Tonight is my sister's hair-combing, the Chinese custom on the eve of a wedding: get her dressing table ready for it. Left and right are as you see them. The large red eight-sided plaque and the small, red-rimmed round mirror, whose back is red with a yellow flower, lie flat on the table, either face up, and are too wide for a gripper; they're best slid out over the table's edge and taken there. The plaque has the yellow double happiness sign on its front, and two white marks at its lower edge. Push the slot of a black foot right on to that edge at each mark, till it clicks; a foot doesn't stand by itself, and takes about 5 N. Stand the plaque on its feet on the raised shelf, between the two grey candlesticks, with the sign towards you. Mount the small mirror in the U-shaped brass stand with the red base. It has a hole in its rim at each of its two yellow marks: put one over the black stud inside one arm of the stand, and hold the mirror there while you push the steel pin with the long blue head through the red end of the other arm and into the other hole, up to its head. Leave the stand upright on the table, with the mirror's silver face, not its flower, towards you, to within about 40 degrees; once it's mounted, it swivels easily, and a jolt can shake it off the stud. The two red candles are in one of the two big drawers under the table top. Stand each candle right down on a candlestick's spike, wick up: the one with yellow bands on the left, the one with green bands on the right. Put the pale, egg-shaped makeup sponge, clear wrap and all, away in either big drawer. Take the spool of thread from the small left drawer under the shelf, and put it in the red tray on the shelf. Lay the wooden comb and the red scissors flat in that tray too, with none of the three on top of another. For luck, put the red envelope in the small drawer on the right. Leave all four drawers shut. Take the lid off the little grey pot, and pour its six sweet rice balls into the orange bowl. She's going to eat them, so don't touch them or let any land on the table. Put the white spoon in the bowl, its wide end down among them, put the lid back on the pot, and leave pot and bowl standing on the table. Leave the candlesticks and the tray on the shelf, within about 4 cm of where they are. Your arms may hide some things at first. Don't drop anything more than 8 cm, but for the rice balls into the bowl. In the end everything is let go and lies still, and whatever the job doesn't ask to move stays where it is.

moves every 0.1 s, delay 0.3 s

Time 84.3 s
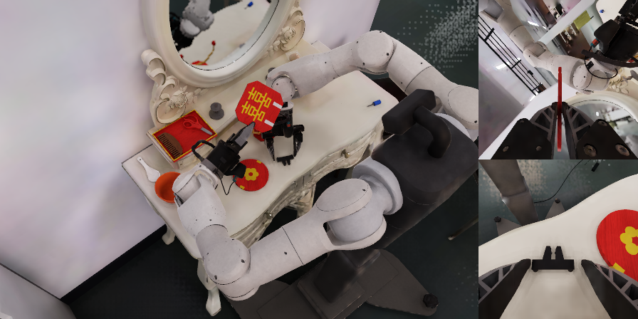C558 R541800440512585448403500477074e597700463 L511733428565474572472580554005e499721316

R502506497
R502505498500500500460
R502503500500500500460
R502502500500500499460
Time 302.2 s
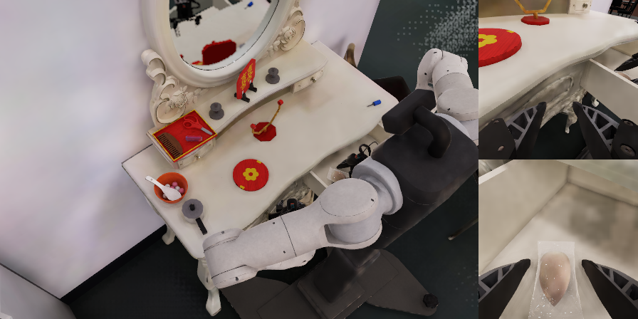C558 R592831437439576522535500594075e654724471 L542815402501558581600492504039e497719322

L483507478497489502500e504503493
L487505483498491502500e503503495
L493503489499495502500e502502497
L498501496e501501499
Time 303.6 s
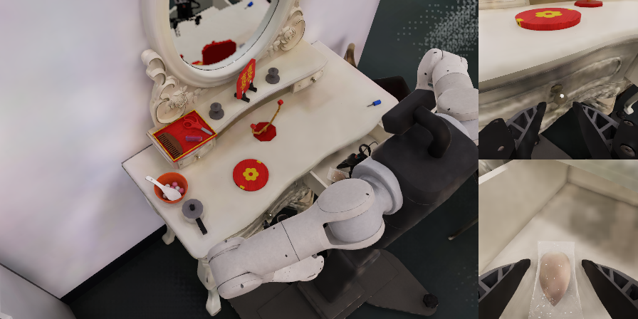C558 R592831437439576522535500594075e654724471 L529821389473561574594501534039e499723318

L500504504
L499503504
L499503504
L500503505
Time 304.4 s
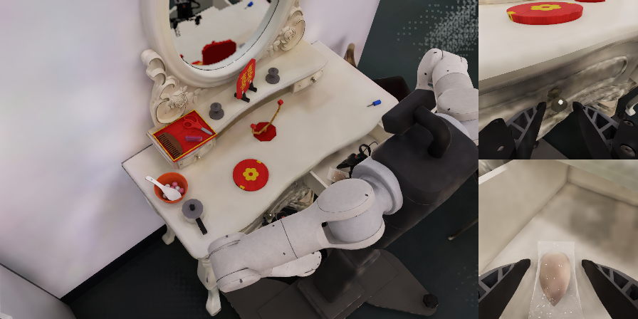C558 R592831437439576522535500594075e654724471 L528824393473561574594501534039e499725323

L499503504
L500503504
L500503504
L500504504
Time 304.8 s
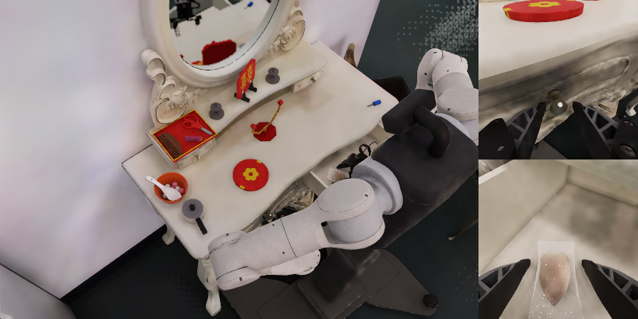C558 R592831437439576522535500594075e654724471 L527825394473561574594501534039e499726324

L500503503
L500501502500500499461
L500500500500500499461
L500499501500500500474
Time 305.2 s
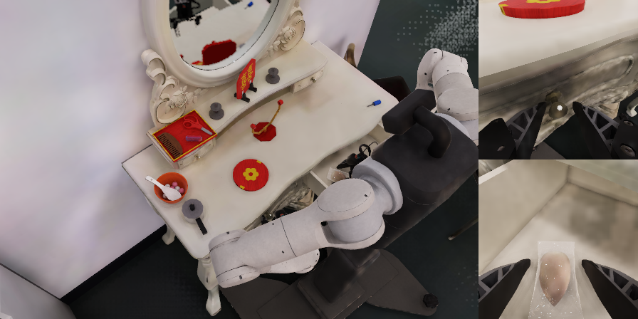C558 R592831437439576522535500594075e654724471 L527826396473561574594501534039e499727325

L502499502500501500479
L502499502501501500479
L502499502501500499479
L502499502
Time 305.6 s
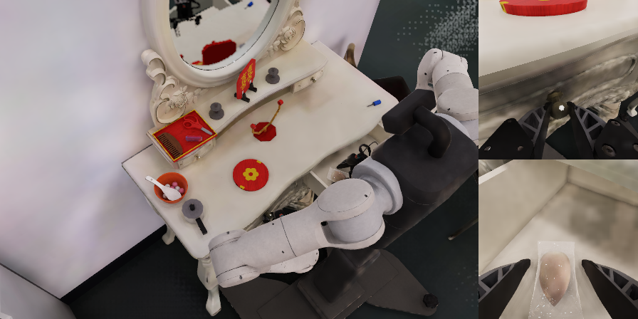C558 R592831437439576522535500594075e654724471 L526827395473562574594501534022e499727325

L502499502
L502499502
L502499502
L502499502
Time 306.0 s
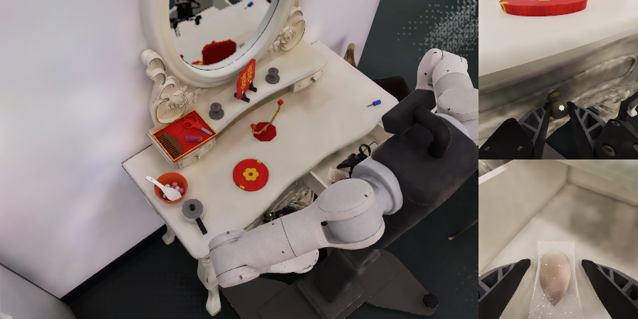C558 R592831437439576522535500594075e654724471 L526827395473562574594501534022e499727325

L502499501
L502499501
L502499501
L506499497
L510499492
L512499489
L512499489
L513499489
L513499488
L513499488
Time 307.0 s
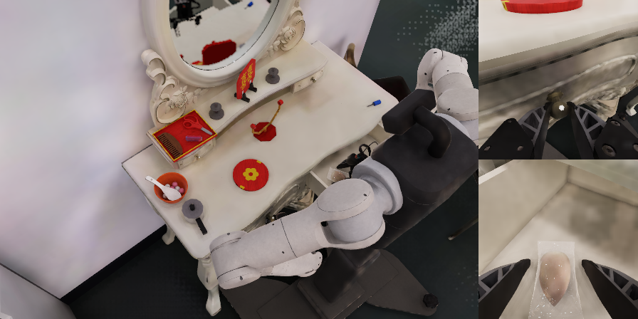C558 R592831437439576522535500594075e654724471 L529827392472562574594501535022e499728324

L510499492
L510499492
L511499490
L513499488
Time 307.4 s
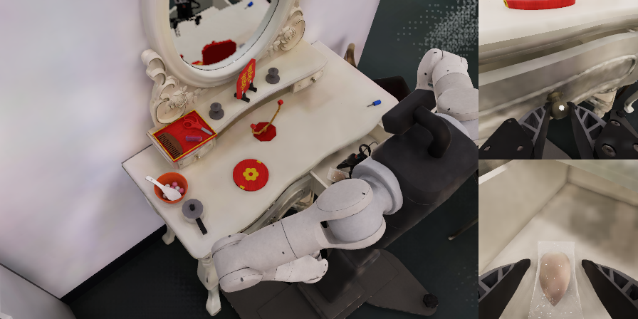C558 R592831437439576522535500594075e654724471 L533827388472562574594501535022e500729323

L513499489
L512499489
L512499489
L513499488
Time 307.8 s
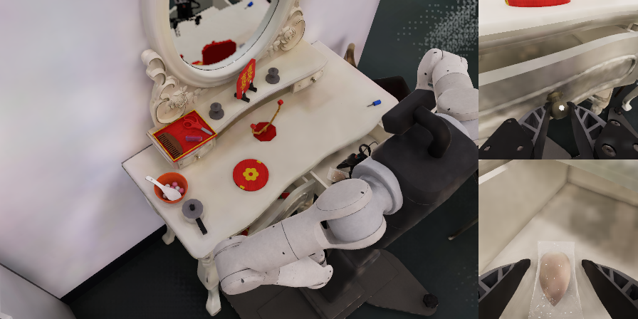C558 R592831437439576522535500594075e654724471 L536827384472562574594501535022e501731322

L510499492
L509499492
L511499491
L512499489
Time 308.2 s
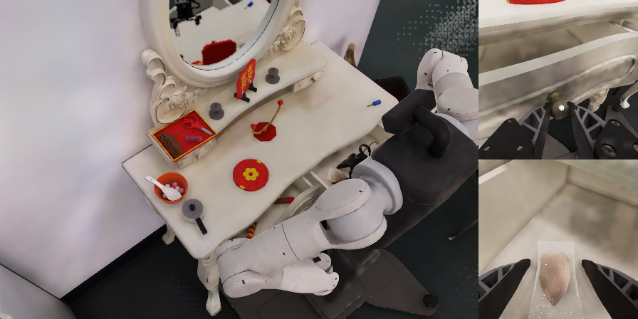C558 R592831437439576522535500594075e654724471 L540827379472562574594500535022e503732321

L512499489
L512499489e507504488
L512499489e507503487
L512499489
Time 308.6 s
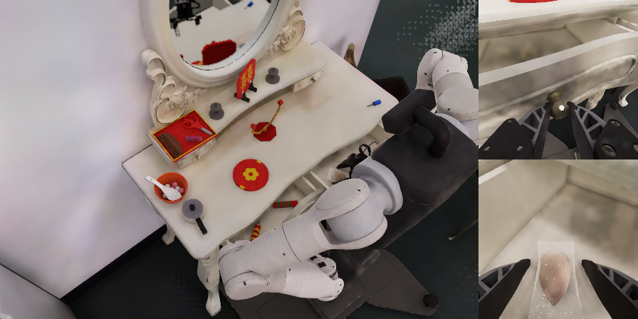C558 R592831437439576522535500594075e654724471 L543827375472562574594500535022e504734320

L510499492
L510499492
L511499491
L512500489e508502487
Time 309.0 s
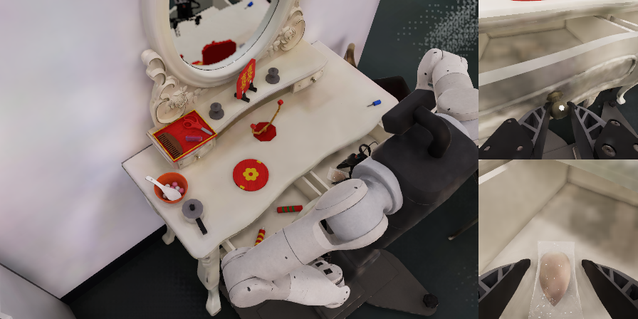C558 R592831437439576522535500594075e654724471 L547827371472562574594500535022e506736317

L513500489e509502484
L513500488
L513500488
L512500489
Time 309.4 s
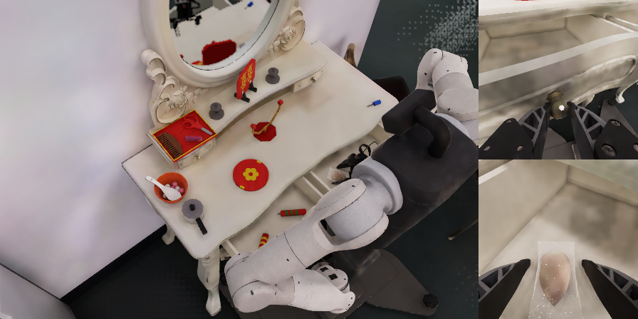C558 R592831437439576522535500594075e654724471 L550826367472561574594500535022e508737314

L511500491e507501489
L510500491e507499487
L510500491
L510500492
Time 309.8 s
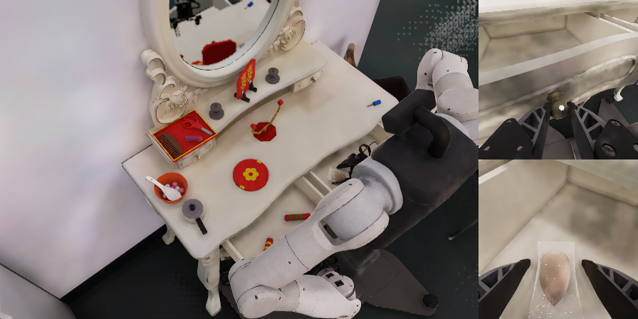C558 R592831437439576522535500594075e654724471 L553826363472561574594500535022e511738311

L509500493
L509500493e506499490
L509500493e507498488
L509500493
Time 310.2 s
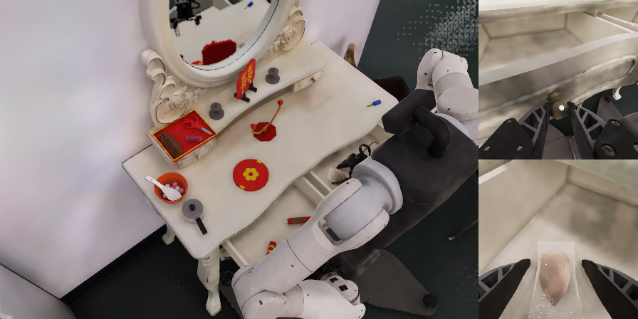C558 R592831437439576522535500594075e654724471 L556826360472561574594500535022e513738308

L508500495
L507500495
L507500496e505498492
L507500495e506497490
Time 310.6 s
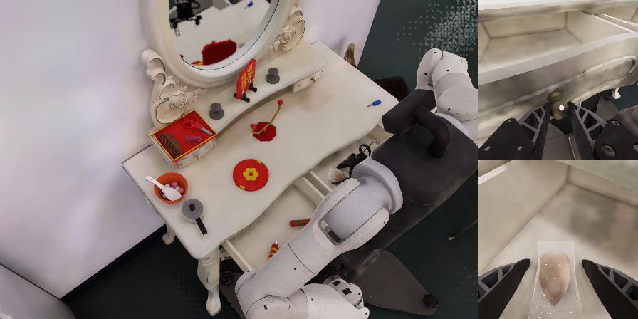C558 R592831437439576522535500594075e654724471 L557826358472561574594500535022e515738305

L508500495
L508500495
L507500495
L507500495
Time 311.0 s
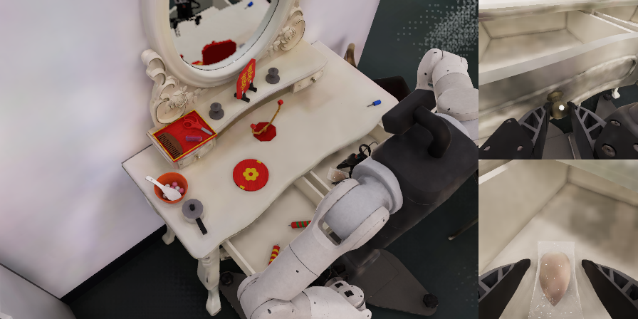C558 R592831437439576522535500594075e654724471 L559826357472561574594500535022e517738303

L508500495e506498492
L508500495e506497490
L507500495
L506500497
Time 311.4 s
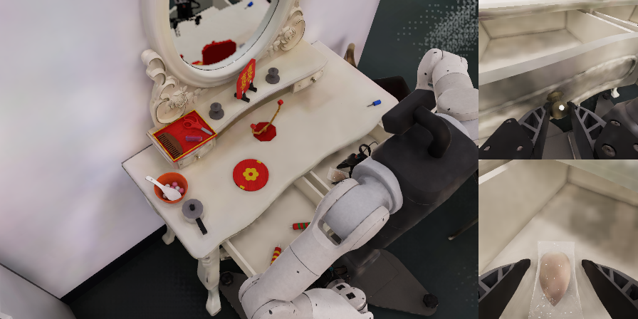C558 R592831437439576522535500594075e654724471 L560826356472561574594500535022e517738302

L505500498
L504499499
L504499499
L504500499
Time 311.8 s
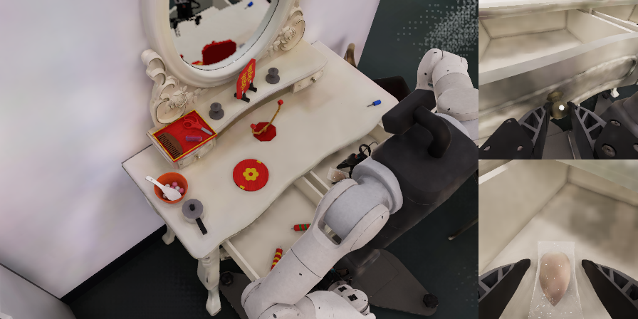C558 R592831437439576522535500594075e654724471 L561826354472561574594500535022e519738300

L504500499
L504500499
L504500499
L504499499500502500519
L504499499500502500519
L504500499500501500516
L500501497
L499501497
L498501497
L498501497
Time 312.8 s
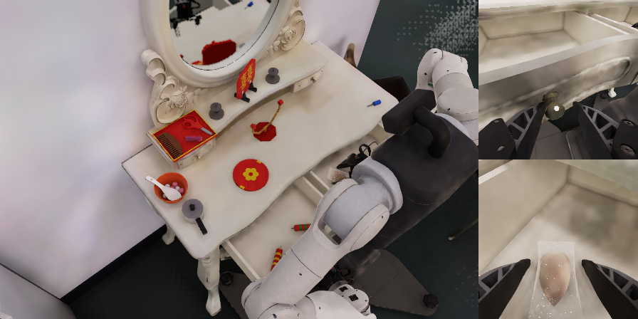C558 R592831437439576522535500594075e654724471 L562826355473561575594499534039e519738300

L498501497
L499501497
L502485492
L504469487
L506461486
L505459490
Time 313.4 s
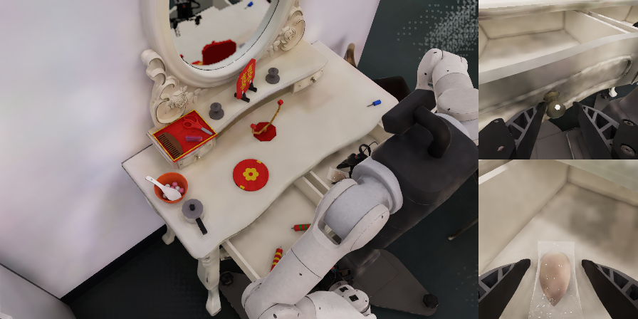C558 R592831437439576522535500594075e654724471 L562825354473561575594500534040e519737299

L503476495
L501493499e500492495
Le501496496
hold
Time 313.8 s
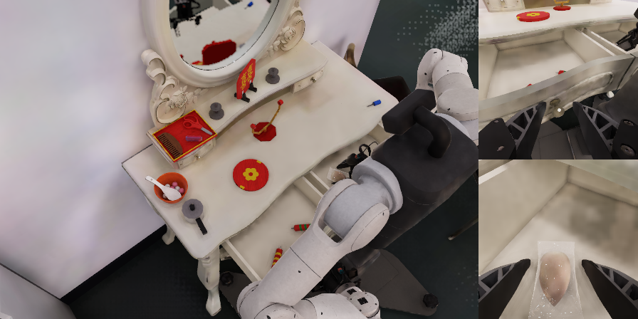C558 R592831437439576522535500594075e654724471 L563811349473561574594500534040e516729296

hold
hold
R500484500
R500467500
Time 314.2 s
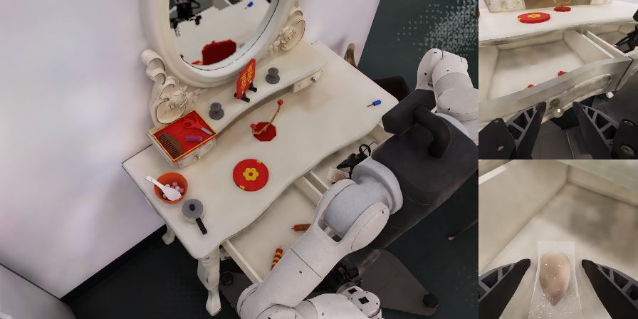C558 R592831437439576522535500594075e655723471 L563810349473561574594500534040e517728295

R500462499500500500477
R501466497500500500477
R503472495500500501460
R504476494500500501460
R504487496500500500460
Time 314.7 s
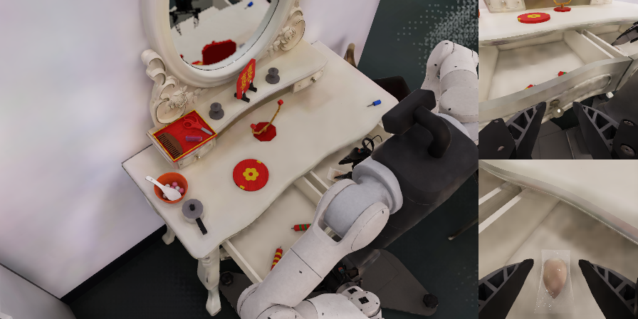C558 R592820437440577522534500594060e660717472 L563810349473561574594500534040e517727295

R501495499500500500477
R501499500500500500494
hold
hold
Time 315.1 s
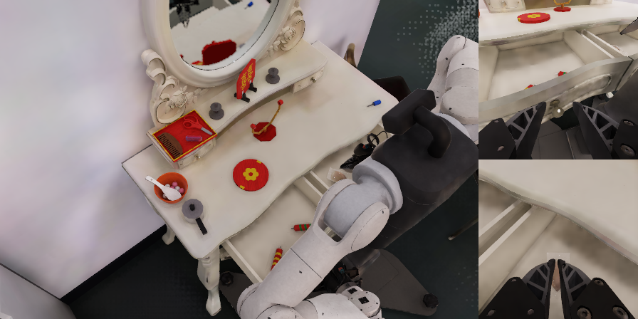C558 R593812435439576522534500594004e665712471 L563810349473561574594500534040e517727295

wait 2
R501500500499501500500e503500499
R506500502499502502500e512499495
R512501503498504504500e523498490
R522503503497505505500e534496483
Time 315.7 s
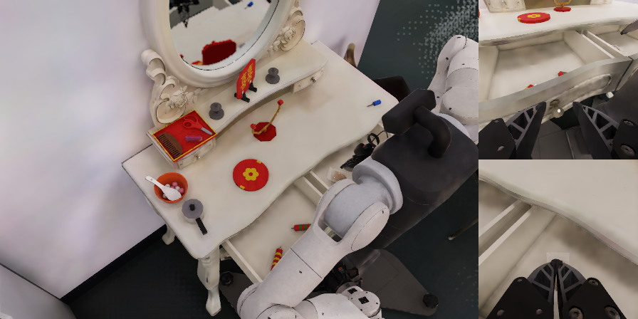C558 R594812435439576522534500594000e666712471 L563810349473561574594500534040e517727295

R529501502497505506500e542492476
R536500500497505506500e547488469
R541498495498505507500e548485462
R546495489498504506500e547481456
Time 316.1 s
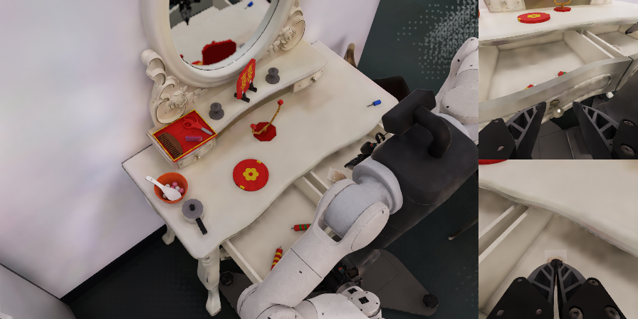C558 R599811436434572522538506592000e676710466 L563810349473561574594500534040e517727295

R548492482498502505500e542476452
R548489476499501504500e536473449
R543487471499500504500e530474448
R539486468499499503500e522473450
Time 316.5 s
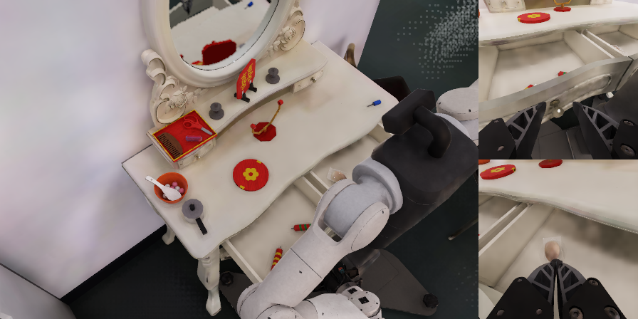C558 R614809433428565523541514590000e695704450 L563810349473561574594500534040e517727295

R535487466499498502500e515475455
R528489468e509478463
R520491475499499500500e505483472
R512495484e502489483
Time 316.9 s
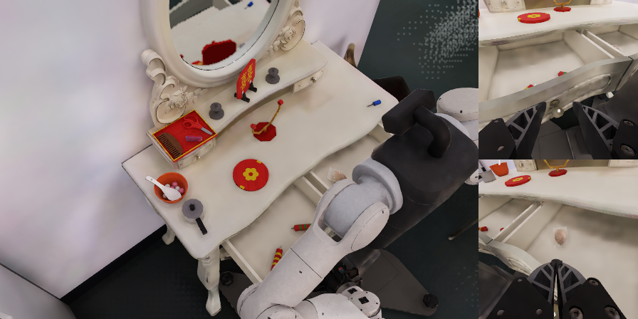C558 R630802421423560521538517591000e706693431 L563810349473561574594500534040e517727295

R507499494e501495494
R503500499
hold
hold
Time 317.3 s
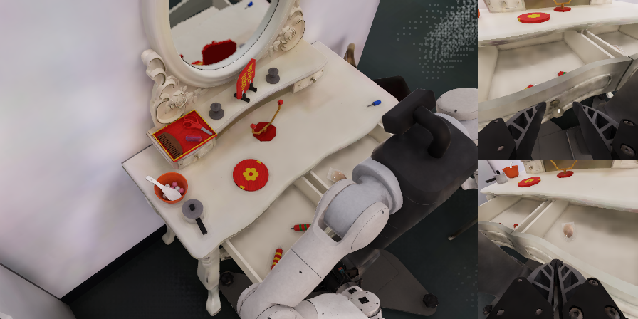C558 R636799412422559519536519591000e709687420 L563810349473561574594500534040e517727295

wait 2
R503503503e501501498
R512511510504501499500e503505488
R522520519509503498500e506511475
R528528522510505497500e506519464
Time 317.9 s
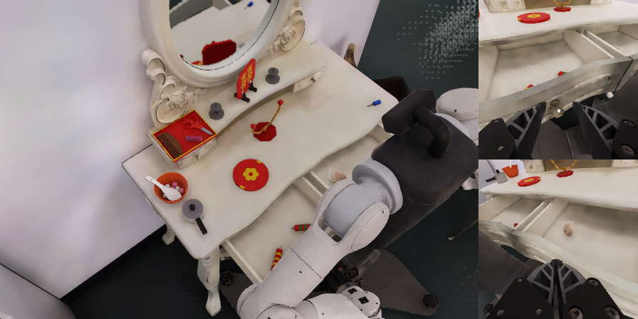C558 R637799412422559519536519591000e709687419 L563810349473561574594500534040e517727295

R527533521510507498500e505528458
R522536517510507499500e502536457
R513538510508507501500e498542460
R503535505505506502500e494542467
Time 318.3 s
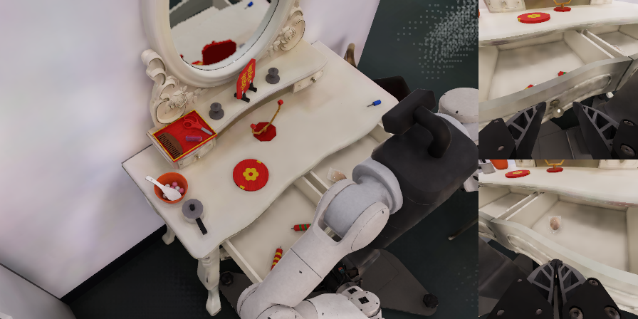C558 R645807419424559529541508591000e710693409 L563810349473561574594500534040e517727295

R496529501503505503500e493536476
R495518501502503502500e494524486
R497509500e497511494
R499503499
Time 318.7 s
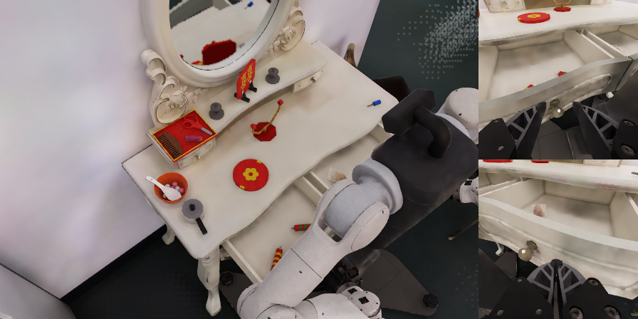C558 R650821422427554541549500587000e710707395 L563810349473561574594500534040e517727295

R500501498
hold
hold
R496501504
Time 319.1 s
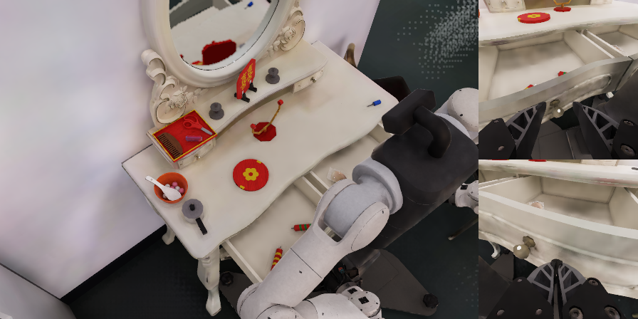C558 R649824423427553543551499586000e709712392 L563810349473561574594500534040e517727295

R492501508
R489499512
R489499513
R489499513
R488498515
R488498516
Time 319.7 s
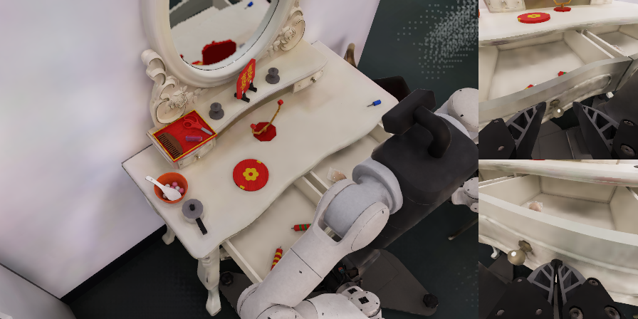C558 R646825425427554543551500586000e709712393 L563810349473561574594500534040e517727295

R490498513
R490498513
R489498514
R488498516
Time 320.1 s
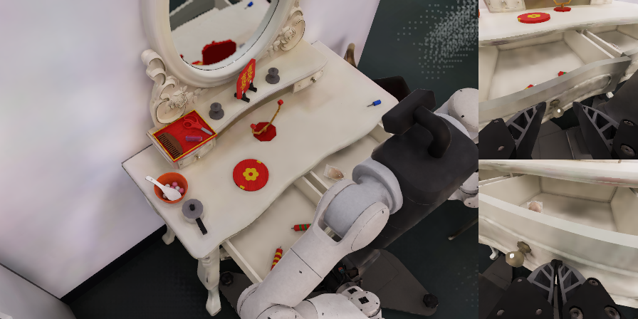C558 R643825429427554542550500586000e709713395 L563810349473561574594500534040e517727295

R488498516
R488498516
R488497516
R488497516
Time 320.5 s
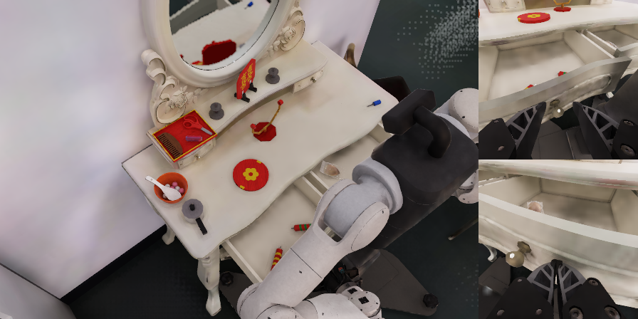C558 R639825433427554542550500586000e709714397 L563810349473561574594500534040e517727295

R490497514e499505500
R490498514e499506500
R489498515
R488498516
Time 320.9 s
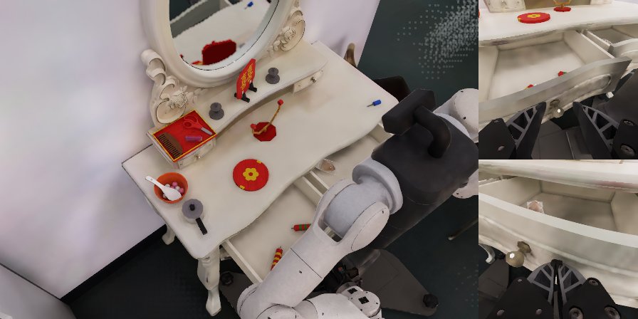C558 R636825437427554542550500587000e709716399 L563810349473561574594500534040e517727295

R488497516
R488497516
R488497516
R488497516
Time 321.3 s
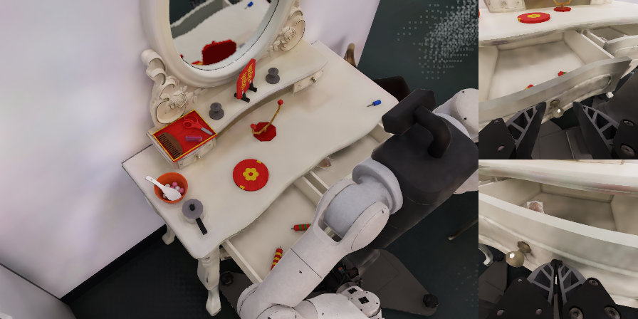C558 R632825442427554542550500586000e709718400 L563810349473561574594500534040e517727295

R490497513
R490497514
R489498515
R488498516
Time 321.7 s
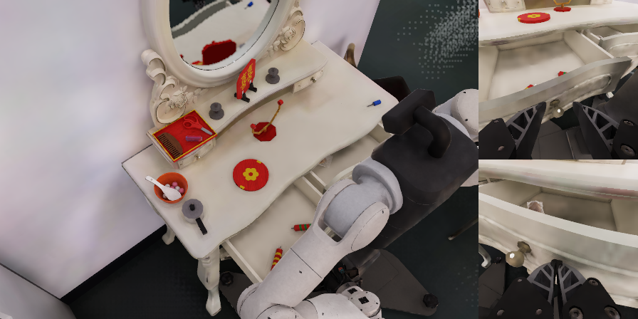C558 R629825446427554542550500586000e708720402 L563810349473561574594500534040e517727295

R489497515
R489497515
R488498515
R488498515
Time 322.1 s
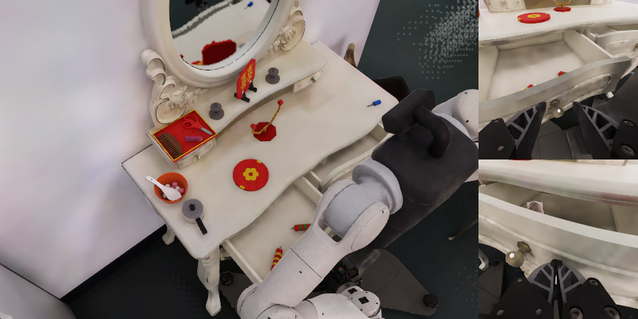C558 R625825451427554542550500586000e707722404 L563810349473561574594500534040e517727295

R490498512
R492498510
R492498510
R492498510
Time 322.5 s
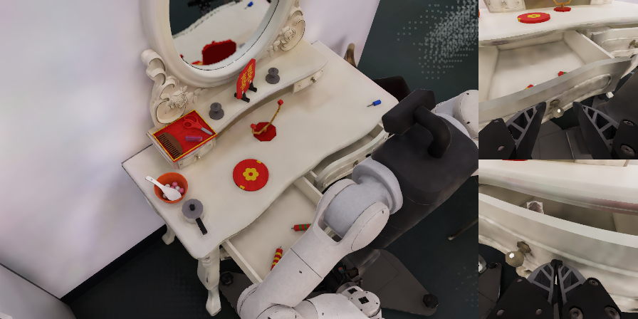C558 R621825455427554543550500586000e707725406 L563810349473561574594500534040e517727295

R492498510
R493498509
R494498508
R494499507
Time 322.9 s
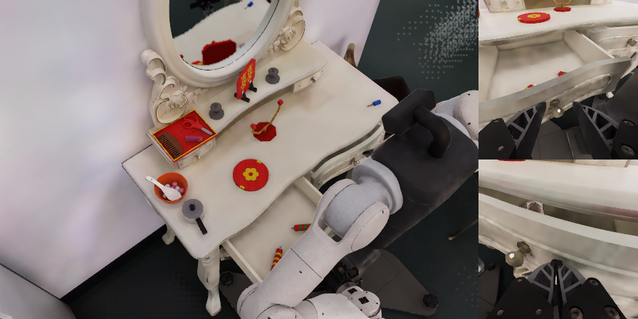C558 R619825458427554543550500586000e706726407 L563810349473561574594500534040e517727295

R495499507
R495499506
R496499505
R496499506
